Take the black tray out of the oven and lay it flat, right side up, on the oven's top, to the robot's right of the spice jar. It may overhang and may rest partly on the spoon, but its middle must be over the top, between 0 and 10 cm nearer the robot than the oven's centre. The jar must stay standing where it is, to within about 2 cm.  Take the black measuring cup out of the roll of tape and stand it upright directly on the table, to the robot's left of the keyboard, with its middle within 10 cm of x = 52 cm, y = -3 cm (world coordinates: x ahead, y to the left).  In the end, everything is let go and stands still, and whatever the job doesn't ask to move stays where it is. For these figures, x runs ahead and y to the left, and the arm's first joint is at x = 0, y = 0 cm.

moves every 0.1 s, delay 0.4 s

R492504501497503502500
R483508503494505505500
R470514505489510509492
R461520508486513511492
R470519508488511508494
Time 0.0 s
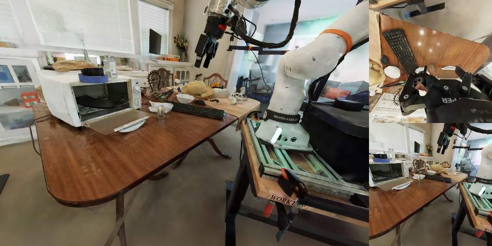C526 R515510395478597511452499412088e646423374

R468521509488512508495
R464521509487514510495
R471515506489511509495
R469518506488512509495
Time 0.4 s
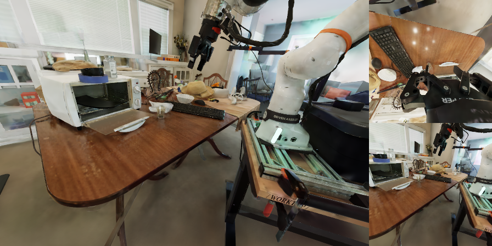C526 R507512396471596504447487416080e641421376

R465519505486512510500
R471514503489510509500
R468517506489510509495
R463518507488510510495
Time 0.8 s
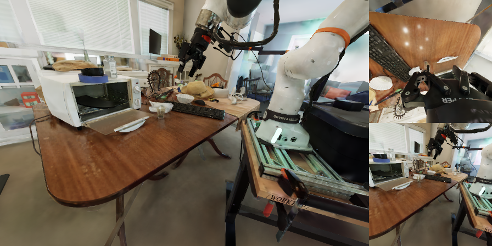C526 R498518398463593497439473425075e631417380

R468514506490508509500
R464517509490508509495
R462518510490508509495
R467514508492507508500
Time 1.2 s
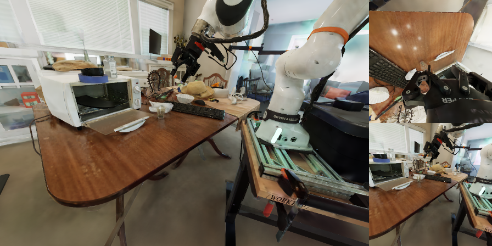C526 R490522399454588490434458437067e621415386

R474512508496505505500
R472512509496505506500
R476508507496504506500
R469512510493507508500
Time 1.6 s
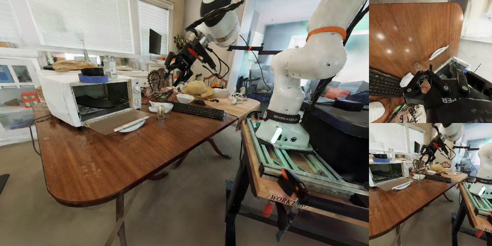C526 R481527400445582483433445450060e610414392

R471511510494506507500
R464516509492507509494
R457519509490507510494
R460517509491506510500
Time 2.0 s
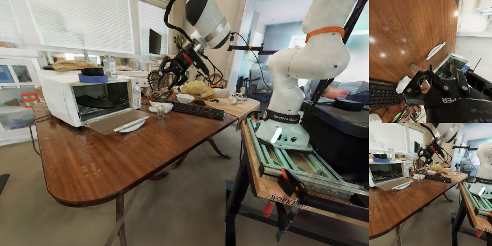C526 R474530401439577481433438459060e600415393

R457519512491507510500
R455520514490508511500
R460518513490507511500
R458519514490507511494
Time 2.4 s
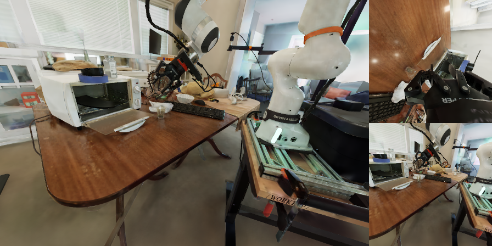C526 R466534402432570479436429471054e589416391

R460519514490507511494
R461517513490507510500
R471513511494505508500
R475511510495504507500
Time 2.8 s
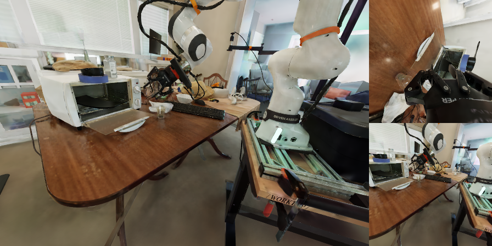C526 R455540403424561477441421485054e577421389

R478507509496504507500
R480505508495504507500
R482504508496503506500
R485504507497503505500
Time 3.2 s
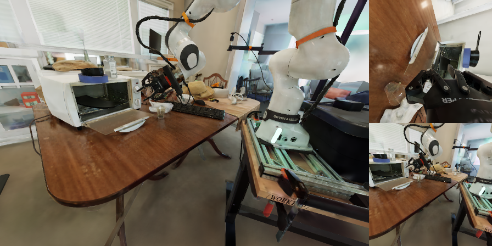C526 R446546405418553477447416497048e567426388

R487503506497503505500
R488502505497502505500
R488502505497502505500
R489502505497502505500
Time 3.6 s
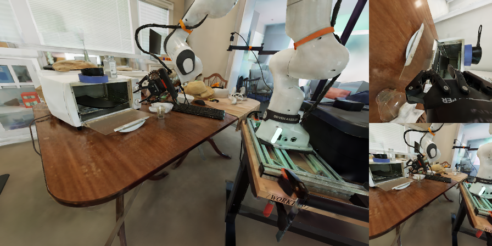C526 R441548406415548477450413503048e562429387

R491501505498502504500
R494500503499501503500
R496498502
R497497502
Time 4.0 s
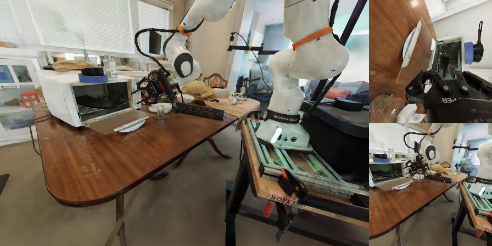C526 R438550407413545478453412507048e559431387

R498496502
R498496502
R499497502
R500498501
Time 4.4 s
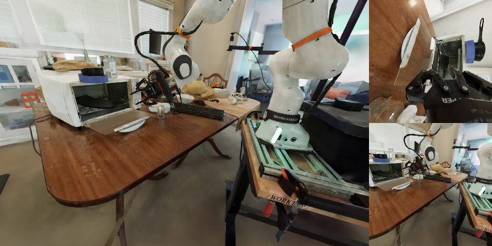C526 R437551408413544478454412508048e558433387

hold
hold
hold
hold
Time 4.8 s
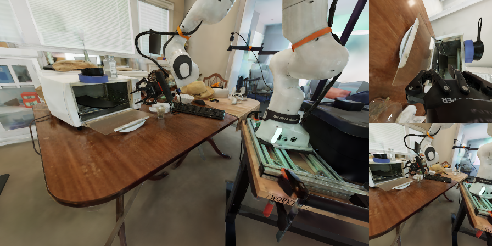C526 R436550408412542478455411509048e557433388

hold
hold
R492501498501500504500
R483503497502500508500
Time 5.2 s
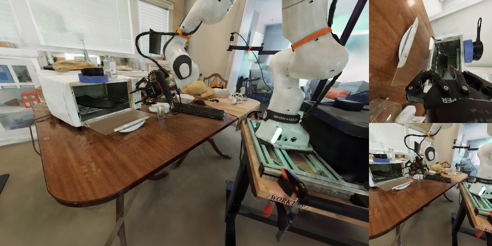C526 R436550408412542478456411509048e557433388

R472508495503500509500
R467514494503500508500
R465516494502500506500
R472514496502499503500
R475512498
R478509499
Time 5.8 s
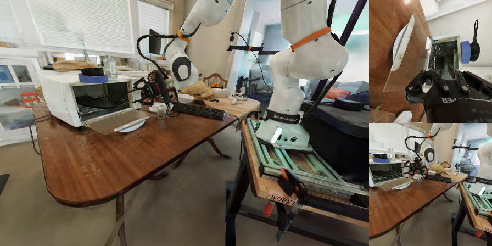C526 R432549407409535479463408508048e555435387

R480507499
R482508498
R484509498
R485509499
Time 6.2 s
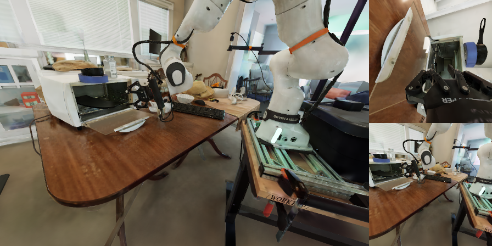C526 R425552405408532479466406506048e550440386

R486509499
R487509499
R489509500
R492508500499502497500
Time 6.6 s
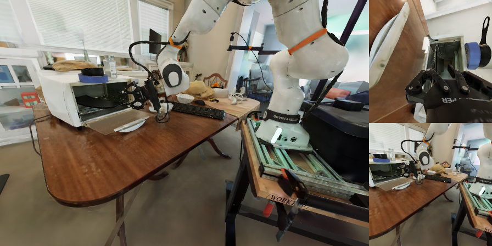C526 R421553404407530478468405505048e548443386

R494507501499502497500
R496506501499502497500e497503503
R497506500499501497500e498503504
R497505501499501497500
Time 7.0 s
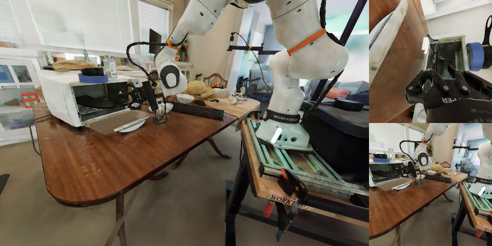C526 R418554404407530478469405505048e546445386

R498504501
R498503500
R499503499
R500502498
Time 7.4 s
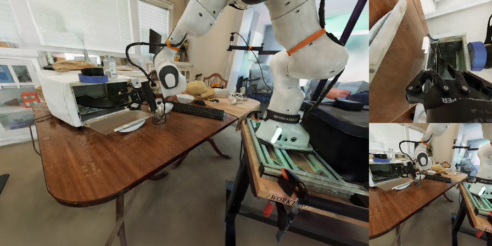C526 R417554404407530479468405506048e546445386

hold
hold
hold
R501499500500499500460
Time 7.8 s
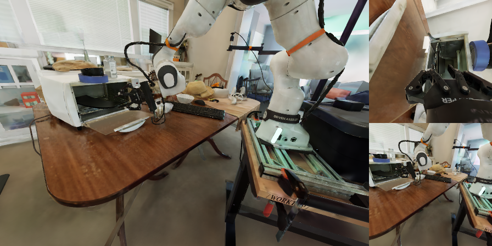C526 R417555404407532480467406506048e545446386

R501499500500500500460
R500499500500500500460
R500499500500500500465
R500499500500500500474
